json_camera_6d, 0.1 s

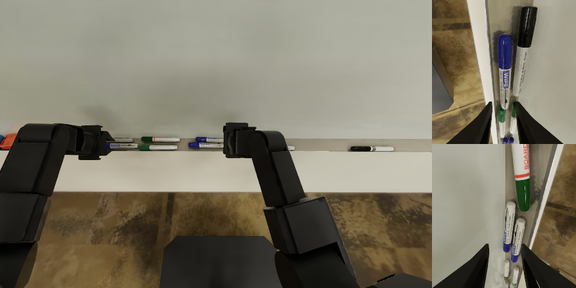R 42 -16 637, -22 -7 97, -1 100 7, 38. L -355 4 647, 18 9 98, 0 -100 9, 28. Base. Camera 622, 0 -50 -87
{"right": {"position": [0.042, -0.016, 0.637], "rotation": [0.977, -0.007, 0.215, -0.007, 0.998, 0.067], "gripper": 0.038}, "left": {"position": [-0.355, 0.004, 0.647], "rotation": [-0.984, 0.013, 0.178, 0.003, -0.996, 0.090], "gripper": 0.028}, "base": [0.000, 0.000, 0.000]}

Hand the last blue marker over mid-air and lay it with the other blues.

{"right": {"position": [0.042, -0.016, 0.637], "rotation": [0.977, -0.007, 0.215, -0.007, 0.998, 0.067], "gripper": 0.037}, "left": {"position": [-0.357, 0.005, 0.650], "rotation": [-0.984, 0.019, 0.175, -0.003, -0.996, 0.090], "gripper": 0.024}, "base": [0.000, 0.000, 0.001]}
